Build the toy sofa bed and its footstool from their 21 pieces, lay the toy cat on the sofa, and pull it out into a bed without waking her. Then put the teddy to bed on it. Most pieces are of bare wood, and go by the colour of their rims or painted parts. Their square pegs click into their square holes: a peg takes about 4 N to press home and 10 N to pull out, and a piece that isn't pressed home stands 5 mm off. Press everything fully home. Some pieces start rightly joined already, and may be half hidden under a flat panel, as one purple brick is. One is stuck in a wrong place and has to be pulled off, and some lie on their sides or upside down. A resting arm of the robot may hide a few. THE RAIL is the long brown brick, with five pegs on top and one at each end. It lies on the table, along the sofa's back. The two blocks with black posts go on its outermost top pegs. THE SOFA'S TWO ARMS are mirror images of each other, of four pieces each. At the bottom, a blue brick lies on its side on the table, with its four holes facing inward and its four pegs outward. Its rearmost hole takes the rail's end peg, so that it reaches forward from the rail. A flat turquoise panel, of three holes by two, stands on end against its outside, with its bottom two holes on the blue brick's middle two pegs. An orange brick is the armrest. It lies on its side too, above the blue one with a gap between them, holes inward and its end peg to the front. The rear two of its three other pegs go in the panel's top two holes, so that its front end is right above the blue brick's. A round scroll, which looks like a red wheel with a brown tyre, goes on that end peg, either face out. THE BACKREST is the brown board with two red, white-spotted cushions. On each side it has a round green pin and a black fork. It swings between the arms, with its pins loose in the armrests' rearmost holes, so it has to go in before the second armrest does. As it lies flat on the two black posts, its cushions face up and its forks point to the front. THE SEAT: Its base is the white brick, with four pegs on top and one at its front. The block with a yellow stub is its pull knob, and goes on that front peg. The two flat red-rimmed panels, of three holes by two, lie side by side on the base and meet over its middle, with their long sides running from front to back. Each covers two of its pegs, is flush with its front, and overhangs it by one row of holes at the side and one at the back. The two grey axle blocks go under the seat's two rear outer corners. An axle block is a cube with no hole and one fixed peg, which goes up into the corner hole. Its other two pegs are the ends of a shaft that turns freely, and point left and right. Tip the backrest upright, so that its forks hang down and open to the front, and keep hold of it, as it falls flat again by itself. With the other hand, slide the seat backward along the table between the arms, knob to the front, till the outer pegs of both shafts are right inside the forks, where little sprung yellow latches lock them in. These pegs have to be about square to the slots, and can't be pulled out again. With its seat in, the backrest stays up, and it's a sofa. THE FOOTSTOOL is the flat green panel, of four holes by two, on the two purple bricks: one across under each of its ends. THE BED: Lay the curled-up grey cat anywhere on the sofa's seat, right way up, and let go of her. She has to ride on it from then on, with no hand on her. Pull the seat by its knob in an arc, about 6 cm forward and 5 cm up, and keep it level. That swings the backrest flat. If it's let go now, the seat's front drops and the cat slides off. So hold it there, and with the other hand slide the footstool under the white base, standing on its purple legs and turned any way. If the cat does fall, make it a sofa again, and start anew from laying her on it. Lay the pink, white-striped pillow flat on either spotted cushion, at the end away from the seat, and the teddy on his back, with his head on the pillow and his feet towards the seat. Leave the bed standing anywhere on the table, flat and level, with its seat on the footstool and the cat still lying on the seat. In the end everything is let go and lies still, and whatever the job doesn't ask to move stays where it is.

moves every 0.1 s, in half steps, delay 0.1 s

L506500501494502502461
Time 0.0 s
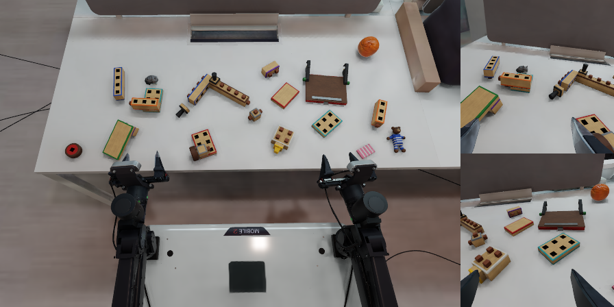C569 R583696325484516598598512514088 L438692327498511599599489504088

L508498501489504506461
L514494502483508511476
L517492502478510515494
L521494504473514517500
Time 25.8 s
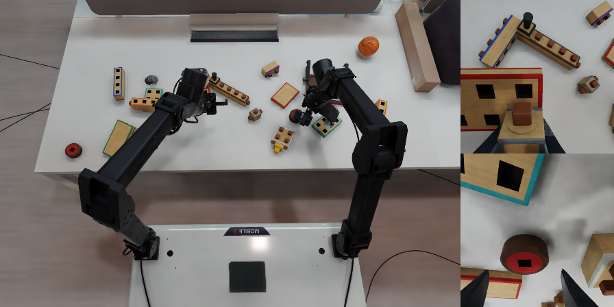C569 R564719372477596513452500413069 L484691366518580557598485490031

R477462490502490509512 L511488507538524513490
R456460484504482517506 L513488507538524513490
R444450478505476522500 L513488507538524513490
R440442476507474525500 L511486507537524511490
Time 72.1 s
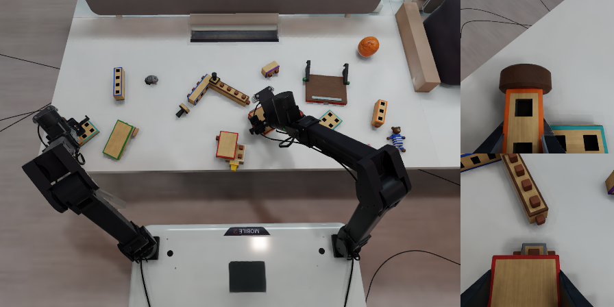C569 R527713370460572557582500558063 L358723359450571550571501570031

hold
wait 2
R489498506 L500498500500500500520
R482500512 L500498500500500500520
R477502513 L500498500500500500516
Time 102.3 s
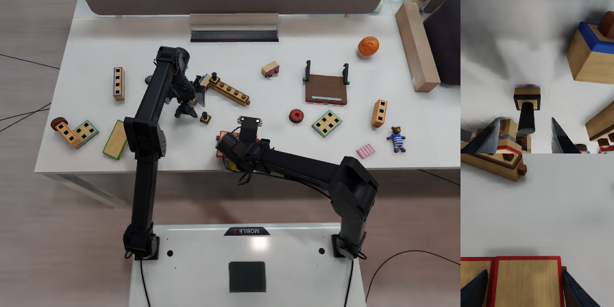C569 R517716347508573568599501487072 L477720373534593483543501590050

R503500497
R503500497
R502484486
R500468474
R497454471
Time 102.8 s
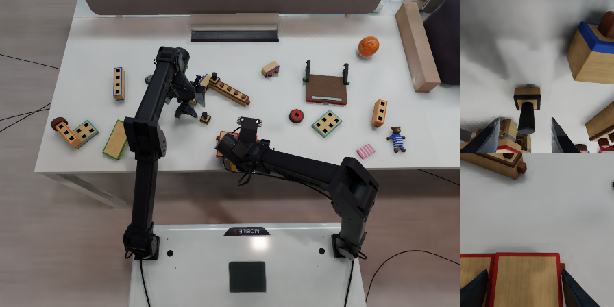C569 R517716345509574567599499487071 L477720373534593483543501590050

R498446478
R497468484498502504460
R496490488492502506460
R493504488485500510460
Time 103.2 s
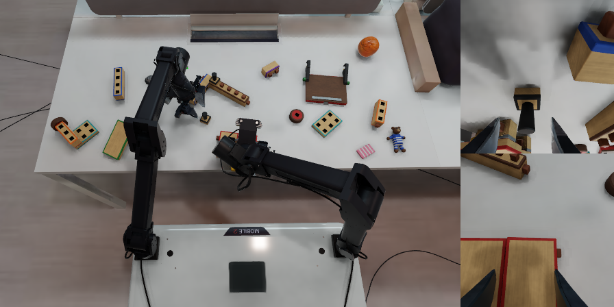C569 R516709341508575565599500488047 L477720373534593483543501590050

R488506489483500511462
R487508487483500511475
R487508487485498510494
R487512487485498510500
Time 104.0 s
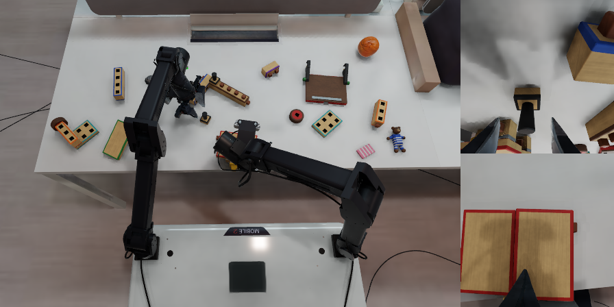C569 R512713336498587549599508490000 L477720373534593483543501590050

R500514503
R498520504
R498522504
R503524497497500500500
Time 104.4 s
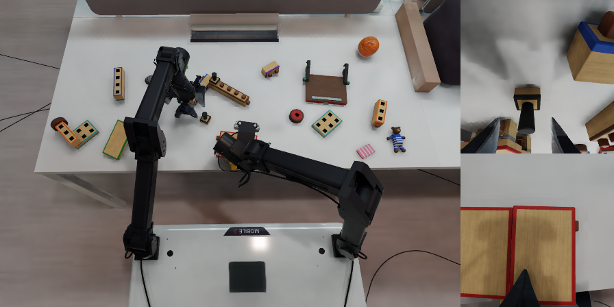C569 R512715335498587549599508490000 L477720373534593483543501590050

R507528489493500498500
R506526488490500498500
R510532484488500494500
R514538479485500494500
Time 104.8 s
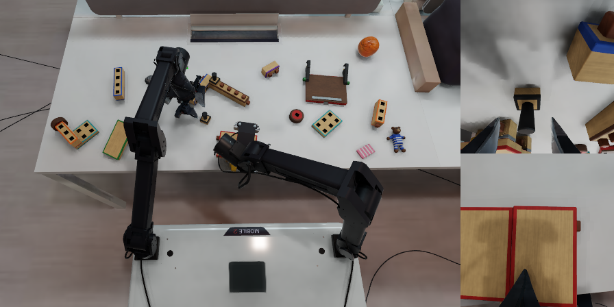C569 R512716336498587550599508490000 L477720373534593483543501590050

R514542476484498493500
R514542476484498493500
R516546472481498492500
R519548469480498491500
R519548467478498489500
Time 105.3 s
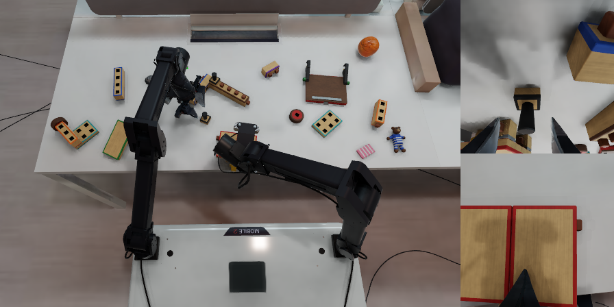C569 R512717335498587550599508490000 L477720373534593483543501590050

R521552465477498490500
R521552465477498490500
R521550465477498490500
R521550465477496490500
R520550464477496490500
R520550464477498490500
R520550464477498490500
R521550465477496490500
R521550465477498490500
R520550464477496490500
R520550464477496490500
R512532477485498494500
R504516489493500498500
R500506497497500500500
R499496506501502502500
R501478494
R500458484
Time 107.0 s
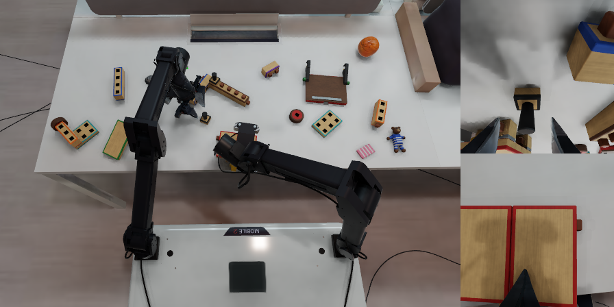C569 R512716335498587549599508490000 L477720373534593483543501590050

R501442479
R501436479
R504462489
R504484499
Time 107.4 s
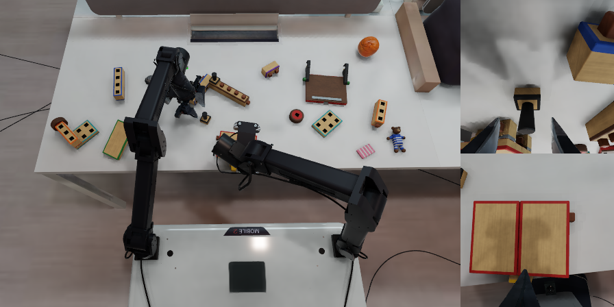C569 R511708331497587548599509490000 L477720373534593483543501590050

R505494503
R504494505
R502494506
R502492506
R502494506
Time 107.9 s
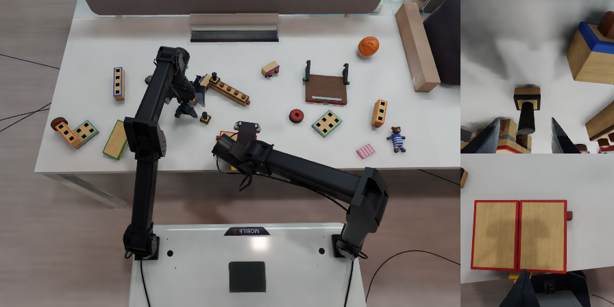C569 R512707331498587548599508490000 L477720373534593483543501590050

R501494504
R500496503
hold
hold
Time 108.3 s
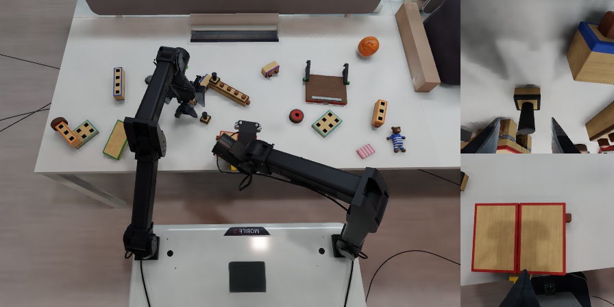C569 R512706331498587549599508489000 L477720373534593483543501590050

hold
R506502521503496500540 L488500504505504503500
R511506540506492501540 L475498510511508504500
R519510559510486502540 L460496517516512507500
R521512565511480501540 L450490525523514510500
R513508554508482501537 L459490520520512509500
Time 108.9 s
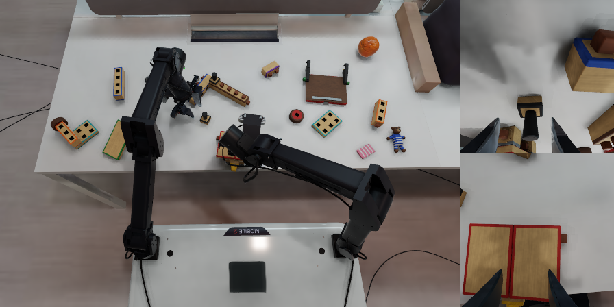C569 R516707340496585553599509493052 L472720374531594486548497588050

R511508555508482501522 L461490521519514511500
R515510560511480501507 L456492522519516511500
R521512568513478500500 L449492523520516512500
R510506544508484501500 L461490519516512510500
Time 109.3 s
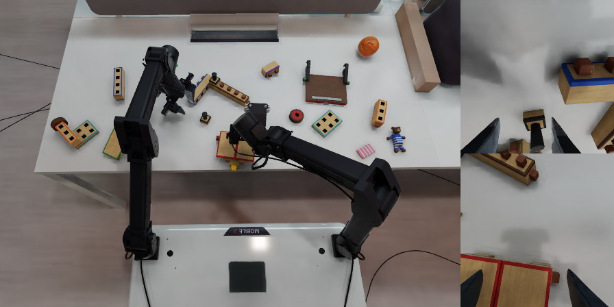C569 R521709352491581558600510502081 L465720378525597493556491583050

R505504545510482502500 L463490517516512510500
R510510554510480502500 L457490519516516510500
R521510571511480501500 L450488525518518513500
R511510545508484501500 L459490520514512512500
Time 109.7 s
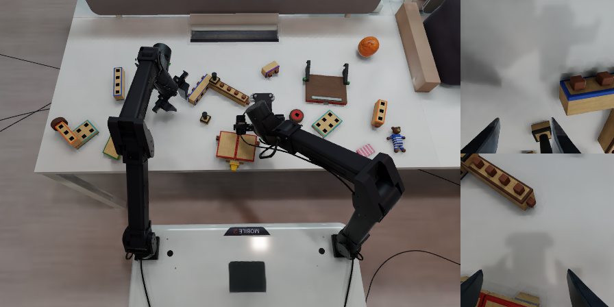C569 R525709363485577563599510511081 L458719381520598499563488577050

R505512542508482501500 L461488519514512512500
R508514555511480501500 L457488519516516513500
R520514569513480500500 L448488524517518515500
R508508545508484501500 L458490518513512510500
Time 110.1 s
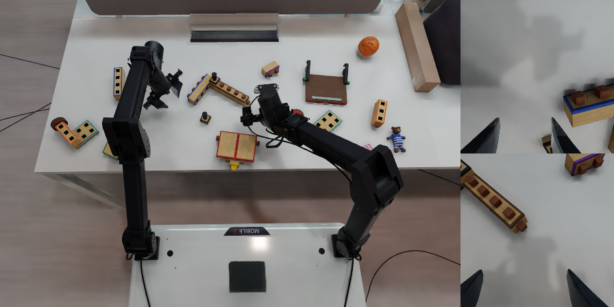C569 R529711373480572566598509520081 L450719384514599505570486570050

R504504546510482502500 L458490518513514510500
R506504559513480503500 L452488523516518513500
R519508572514480502500 L444486527515520516500
R509504547510484500500 L457488519513514513500
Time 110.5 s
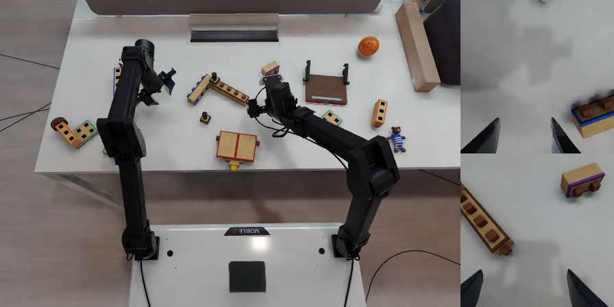C569 R533712384474568568596508528081 L442718387509599511577486562050

R502502544511482501500 L458490518512514511500
R504504556513478503500 L452490520513518513500
R518508570515478503500 L443486528515520516500
R511504545511484501500 L454488522513512513500
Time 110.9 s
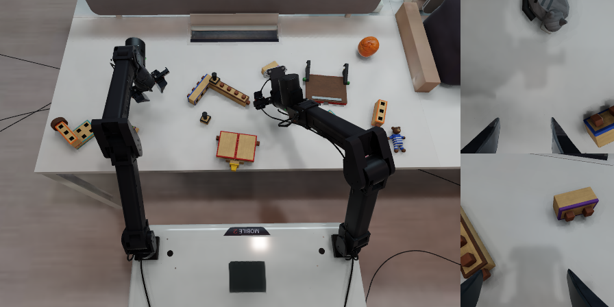C569 R537713395469564570593506536081 L434717390505599516584487553050

R504502543511482501500 L458490521514514512500
R502502557513478503500 L454492522514516512500
R517506569514478502500 L446484528517520515500
R514506543511484501500 L458484521514512512500
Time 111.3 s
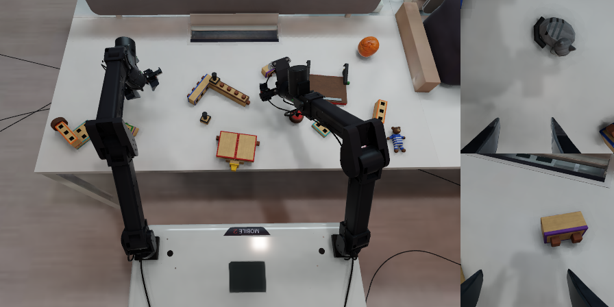C569 R541714406462559572590504544081 L426717393502598522589489544050

R507504541511482501500 L455484524517514512500
R503504554514478502500 L446482528520520515500
R510508551513482503500 L447482530520518515500
R510516538508486501500 L439480529523520515500
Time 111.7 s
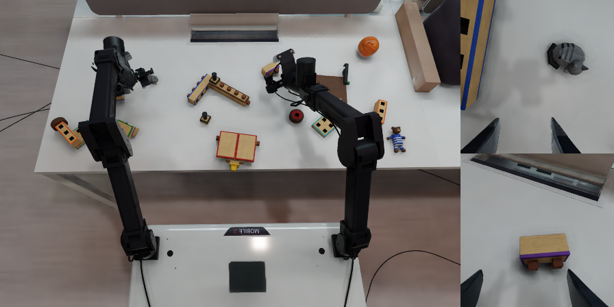C569 R545715416457554572586501551081 L418716397498595530594491534050

R497516528508486501500 L441480529523522515500
R487516518507488502500 L450480530521520514500
R489510509504492502500 L457480527517516512500
R493502503504492502500 L466482522516514510500
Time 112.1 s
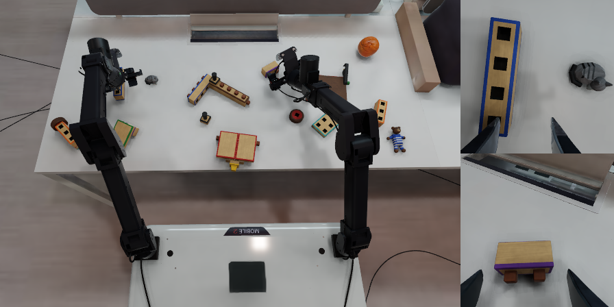C569 R547719421454552572584499554081 L407715400495592539597496522050

R491496502504492502500 L469484519515512509500
R492500499503494503500 L471486518512510508500
R492502499 L478484518511508507500
R490502498 L484490515509506505500
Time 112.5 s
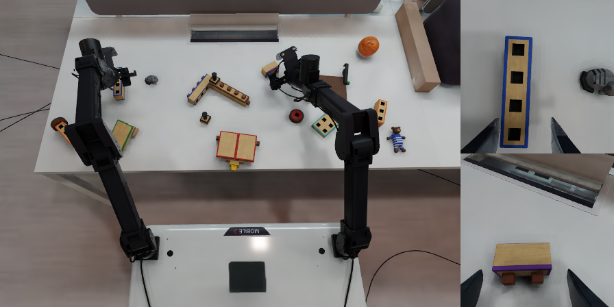C569 R547718422454551572584499555081 L402714403494589545599499516050

R493502498 L487500516509506505500
R496502498 L486504514508504504500
R499504498 L486504514507504505500
R499502498 L486502514507504505500
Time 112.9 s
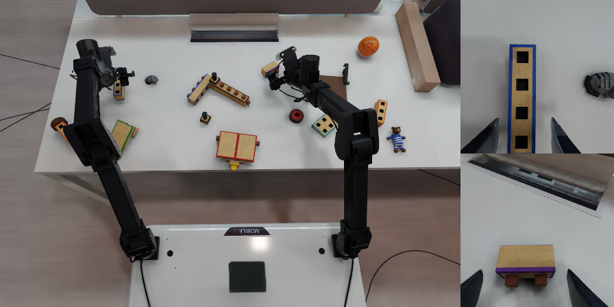C569 R546718422452550572583499556081 L400714404494588547599500512050

L490502510505502503500
L493498508
L495496507
L495494507
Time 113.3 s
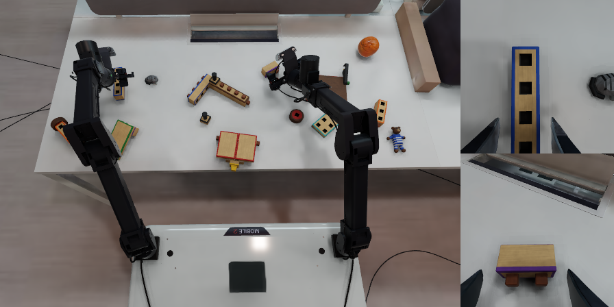C569 R546718421452550572583500556081 L399716405493587548599501511050

L496494508
L496494508
L497494505
L497496503
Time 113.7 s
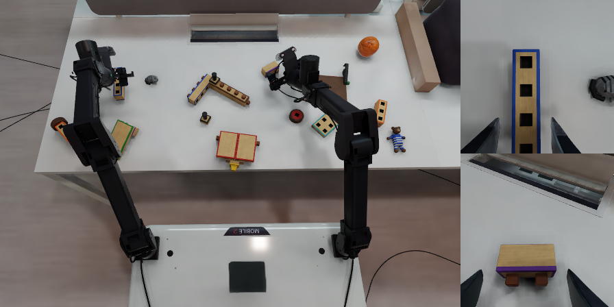C569 R546718421452550572583500556081 L399715405493587549599502511050

hold
hold
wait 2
R492510509 L502514506
R485520517 L503528513
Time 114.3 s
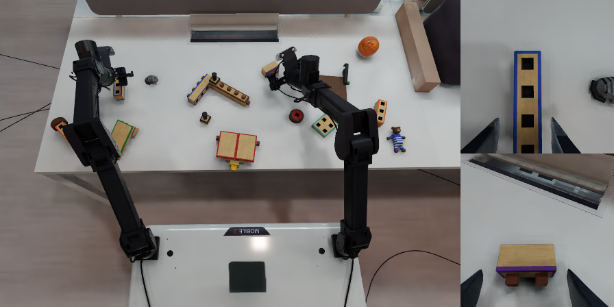C569 R546719422452550572583500556081 L399715406493586550599502511050

R487518516 L504528512
R491514515 L502530509
R495510517 L502522512
R496514514 L499524511
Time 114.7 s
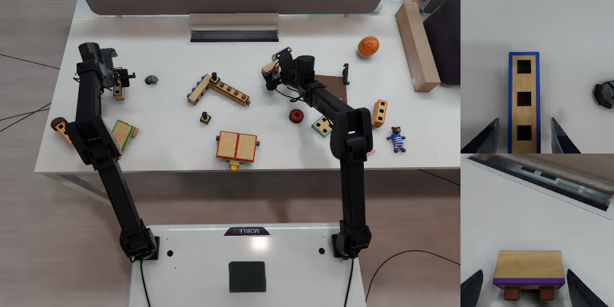C569 R543722424451550571582499557081 L399720407493586550599502511050

R496514511 L500520510
R496510511 L500516510
R499508508 L499512508
R499510508 L499512508
